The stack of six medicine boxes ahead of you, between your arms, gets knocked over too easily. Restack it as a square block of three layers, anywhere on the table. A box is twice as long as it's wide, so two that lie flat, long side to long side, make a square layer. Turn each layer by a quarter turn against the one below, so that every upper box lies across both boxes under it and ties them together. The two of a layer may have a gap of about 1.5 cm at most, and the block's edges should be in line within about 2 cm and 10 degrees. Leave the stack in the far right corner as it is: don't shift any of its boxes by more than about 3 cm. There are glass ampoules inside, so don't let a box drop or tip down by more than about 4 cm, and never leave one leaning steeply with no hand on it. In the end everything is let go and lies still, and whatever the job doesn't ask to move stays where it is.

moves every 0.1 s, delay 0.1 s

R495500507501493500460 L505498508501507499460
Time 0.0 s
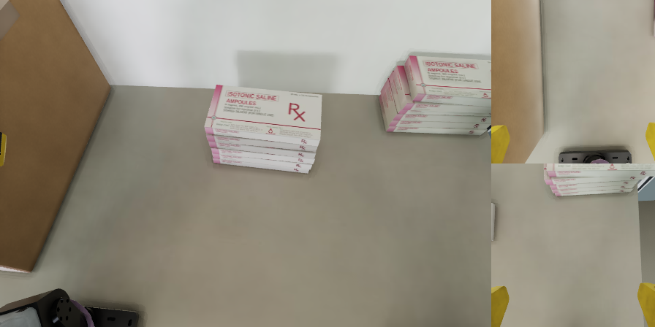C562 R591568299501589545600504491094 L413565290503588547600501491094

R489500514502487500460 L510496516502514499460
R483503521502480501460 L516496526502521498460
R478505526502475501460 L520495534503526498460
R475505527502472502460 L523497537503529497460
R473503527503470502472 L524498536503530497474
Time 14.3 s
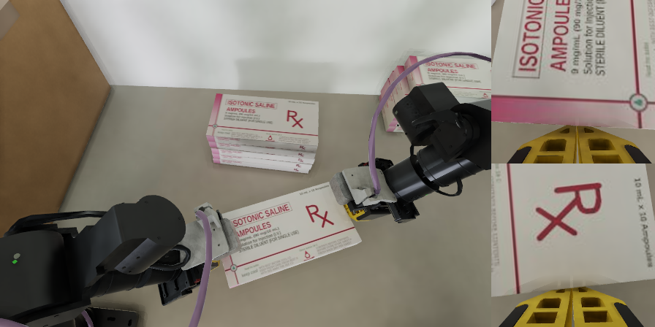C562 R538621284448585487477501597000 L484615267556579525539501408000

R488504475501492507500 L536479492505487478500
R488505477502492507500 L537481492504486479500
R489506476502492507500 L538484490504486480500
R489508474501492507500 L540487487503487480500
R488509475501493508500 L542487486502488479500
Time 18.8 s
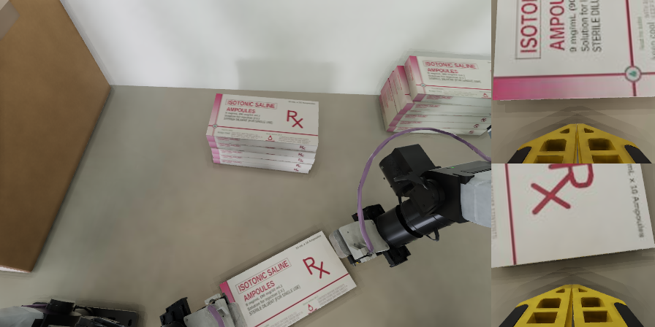C562 R543642272454587480466503594000 L483638245551582526544502410000

R499498501
R499498501
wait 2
R501486499 L499489499500502501500
R503473497 L496478497500504503500
R503464506501502502500 L496468502499510502500
R501464512499504503500 L497465506498517501500
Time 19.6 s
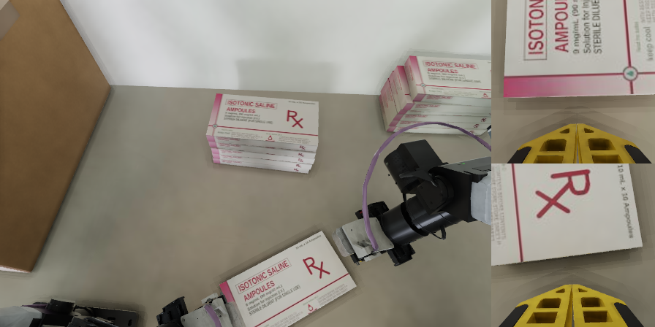C562 R544637273453587482466501594000 L483634245552582526543501410000

R499475517496507504500 L494474519499520501500
R497483518493509505500 L493481526500521501500
R496491516492510505500 L496486524500522500500
R495493518492511505500 L498487523500522499500
R495492519494510504500 L500486524500521497500
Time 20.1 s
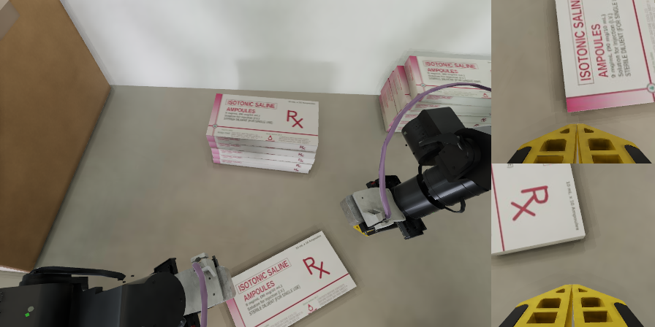C562 R544627282450585487474499596000 L480624257556580520534500406000

R495490522495510504500 L501484528500520496500
R495490523495510504500 L502484529501518495500
R495491522495511505500 L503483530501518495500
R495491522495511505500 L502484530501517495500
R495494515495508504500 L504486519500515495500
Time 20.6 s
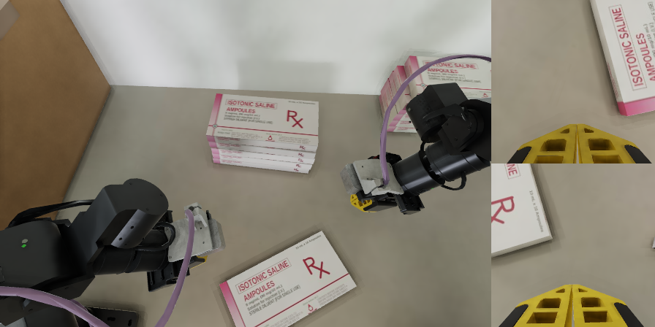C562 R543622292446584491484500599000 L477621274558580516526500404000

R495494516496508504500 L503484519500514494500
R495494518496508504500 L502484523500513494500
R495492522496510505500 L498484533499511495500
R494491525497510505500 L498484536499511495500
R494490525496510505500 L499484535499513494500
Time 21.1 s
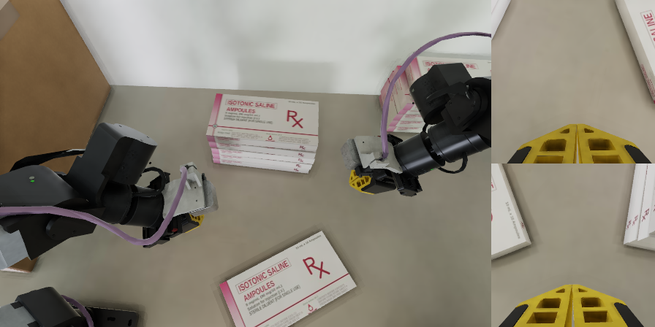C562 R543618300443582496493500600000 L475617288560579513521500402000

R494491525496510505500 L499484532499513494500
R494491526496510505500 L499485532498513494500
R494491526497511505500 L498484532498512494500
R494492525497510505500 L499485530497511494500
R494492527497510505500 L498486530496511494500
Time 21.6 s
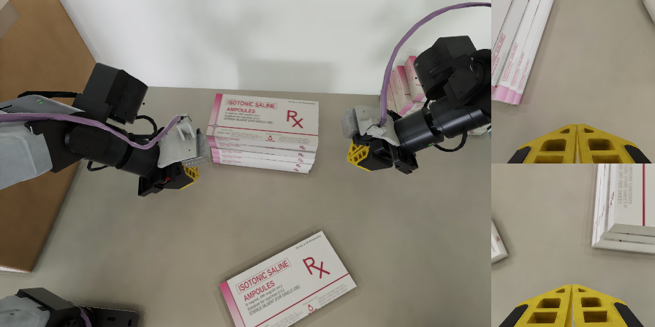C562 R542613309441581502503500600000 L472612305562578509513501401000

R494493530498510504500 L497487530496511495500
R494495528498510504500 L497489527496510495500
R494495527498510504500 L497489527496510495500
R493496528498510504500 L497489527495510495500
R493496530499509504500 L498489528495509495500
